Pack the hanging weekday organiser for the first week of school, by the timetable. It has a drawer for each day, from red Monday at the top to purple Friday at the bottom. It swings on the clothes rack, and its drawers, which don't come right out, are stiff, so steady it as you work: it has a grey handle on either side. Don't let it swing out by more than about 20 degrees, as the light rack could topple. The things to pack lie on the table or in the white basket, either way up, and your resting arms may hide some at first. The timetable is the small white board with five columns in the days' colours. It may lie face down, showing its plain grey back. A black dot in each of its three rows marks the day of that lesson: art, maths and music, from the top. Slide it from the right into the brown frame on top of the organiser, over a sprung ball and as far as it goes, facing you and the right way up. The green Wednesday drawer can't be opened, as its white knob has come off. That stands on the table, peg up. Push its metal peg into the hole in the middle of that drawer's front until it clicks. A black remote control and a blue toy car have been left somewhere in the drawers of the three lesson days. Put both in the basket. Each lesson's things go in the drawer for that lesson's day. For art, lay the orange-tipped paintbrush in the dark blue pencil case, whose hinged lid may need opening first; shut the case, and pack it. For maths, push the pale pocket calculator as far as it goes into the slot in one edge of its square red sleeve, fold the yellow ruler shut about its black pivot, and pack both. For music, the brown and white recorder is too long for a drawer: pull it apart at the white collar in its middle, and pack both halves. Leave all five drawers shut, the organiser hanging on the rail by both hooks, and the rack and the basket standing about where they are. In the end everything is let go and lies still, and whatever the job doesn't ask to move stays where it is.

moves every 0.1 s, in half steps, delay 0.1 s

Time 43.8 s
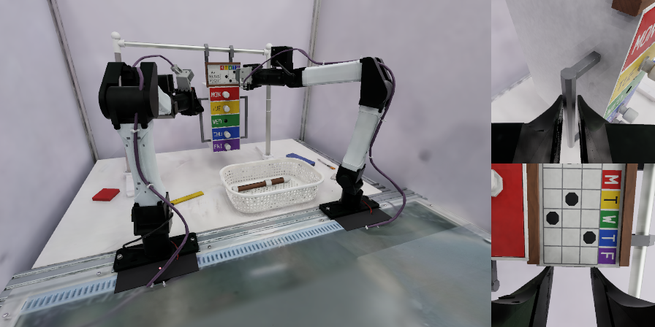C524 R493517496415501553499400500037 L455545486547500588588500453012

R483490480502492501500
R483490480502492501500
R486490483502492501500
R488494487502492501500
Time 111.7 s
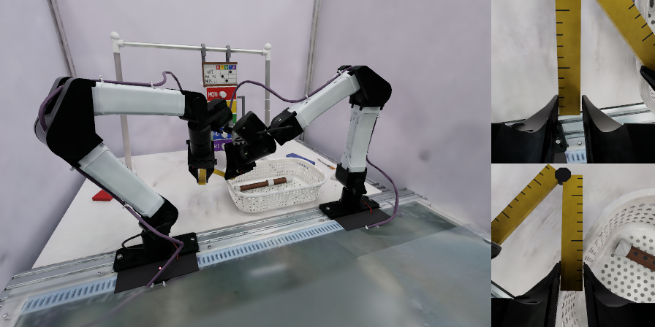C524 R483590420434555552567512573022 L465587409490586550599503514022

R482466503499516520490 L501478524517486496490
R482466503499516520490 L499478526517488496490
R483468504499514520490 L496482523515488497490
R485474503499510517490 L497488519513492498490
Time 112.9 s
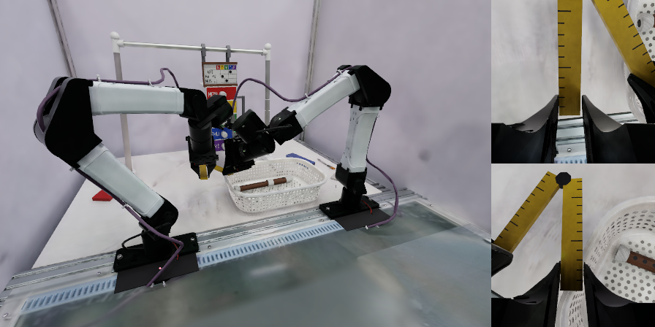C524 R482586421435549558572516568022 L466584412489583555598499521022

R494494492 L496502499
R495496493 L497502500
R495496493 L497504500
R495496493 L497504500
R495496493 L497504500
R497496495 L496504499
R497496495 L496504499
R497496495 L496504499
R497496495 L496504499
R497496495 L497504500
R495496496 L497504500
R495496496 L497504500
R498498496 L496504499
R498498496 L497504497
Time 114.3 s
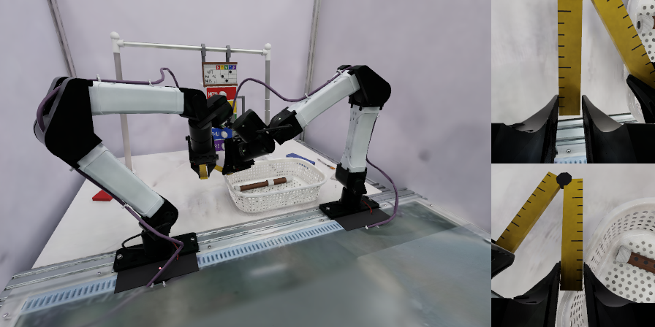C524 R481586421434549558572517568022 L465584412489582556598499521022

R498498496 L497504497
R498498496 L497504497
R498498496 L497504497
R498498496 L497504497
R498498496 L498504499
R498498496 L498504499
L498504499
L498504499
L498504499
R500498497500498500514 L497504500
R500498497500498500514 L497504500
R500498497500498500514 L498504499
R520514522508508491500 L504506493496506499490
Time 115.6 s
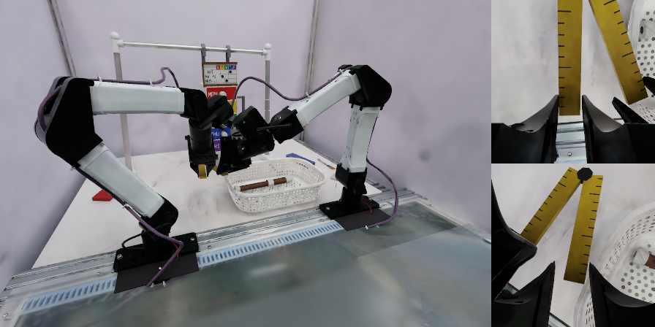C524 R476581415425546549564528571035 L464583413485580558597501523022

R536540541512516479500 L508508488493508496490
R538548542515516476500 L507508485491508495490
R537546539515514476500 L506508487491508495490
R544524532515514476500 L506508487493506496490
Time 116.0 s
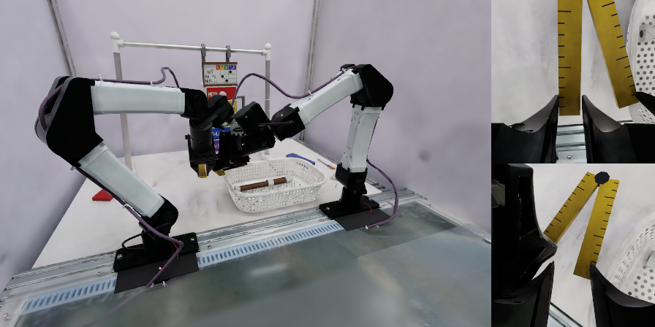C524 R476580415425545549564529571035 L465584413486581557597501523022

R547502522514512478500 L505506488494506498490
R546474510510510482500 L502504491
R541442501506508490500 L499504492
R528438498504506498500 L500502494
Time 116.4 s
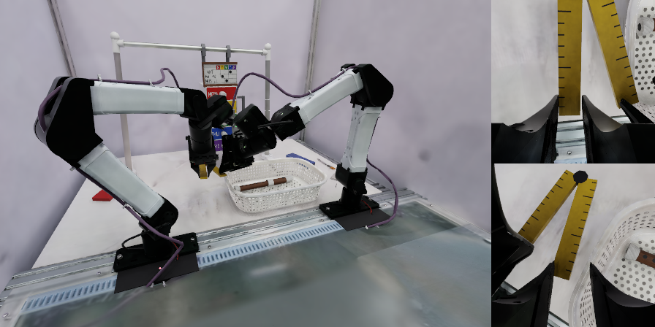C524 R481581418432549554569519570035 L465584412489582556598499520022

R521454497 L498502496
R520484501503506497500 L473490511499486502490
R516500503502506494500 L447480526499472502490
R512496502501504496500 L441476529499470502490
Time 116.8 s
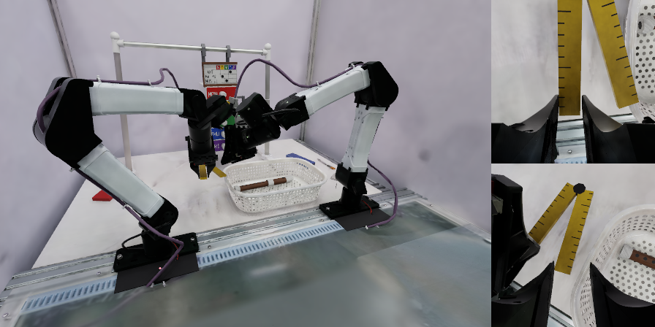C524 R483575418432549555570519569035 L462584413486583555597500525022

R508494499 L447486544502472501490
R504492498 L458502556502480501490
R501494498 L455518572502480501490
R500496500 L470514566503486500490
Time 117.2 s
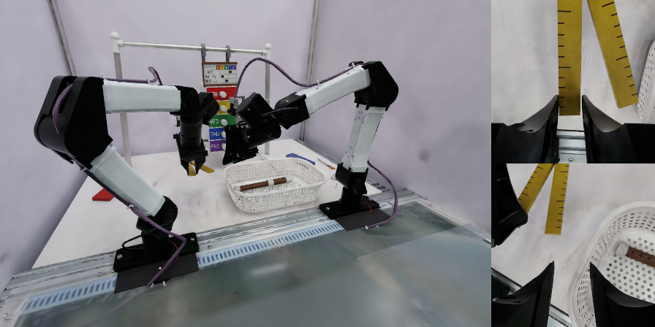C524 R484575417433549556571518569035 L453585419476583550591502541022

R502498501 L479520571505490497490
L484528575505490497490
L479534584507486498490
L494546584506486500490
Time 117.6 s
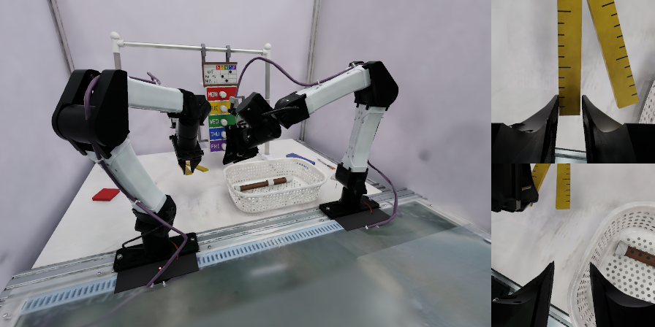C524 R484575418434549556571518568035 L448589428472584547588502547022

L511550583507490498490
L525556579508492496490
L529556580511490496490
L532556574513488498490
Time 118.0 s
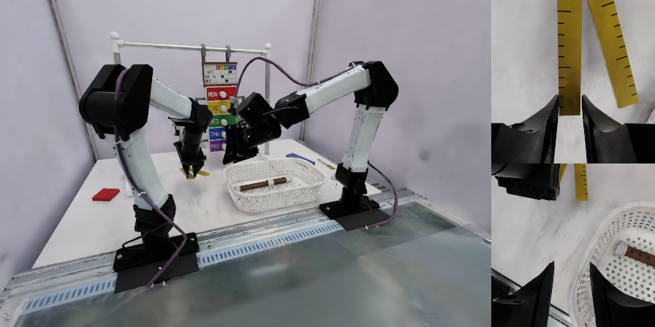C524 R484575418434549556571518568035 L449599437471585545587504549022

L528552569513488498490
L523538556514490499490
L514530546514490499490
L506526536514490499490
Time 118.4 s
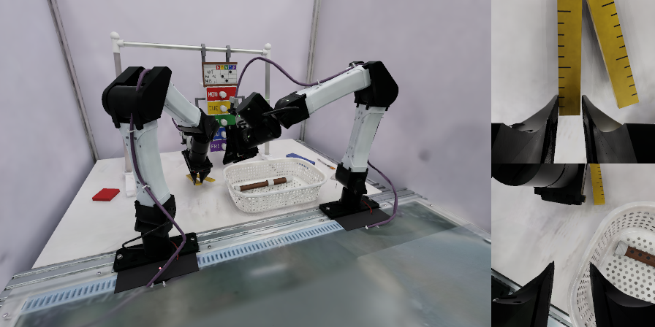C524 R484575418434549556571518568035 L453607443471585545586502551022

L502528525512490502490
L499530517509492502490
L497526516509492502490
L497514516509492502490
